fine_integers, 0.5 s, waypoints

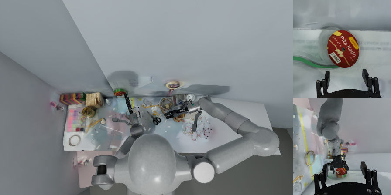R 284 -114 276, -23 94 -25, 3 26 97, 71. L 453 159 177, 96 29 -2, 0 9 100, 70. Camera 71 14 1275, 32 0 -95, -3 -100 -1
28387,-11450,27598,1767,-23273,-17897,7051,45302,15871,17734,10004,14686,13501,7016

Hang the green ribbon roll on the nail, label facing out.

28382,-11438,27596,1761,-23278,-17882,7060,42682,14257,17526,10055,14741,13430,7060
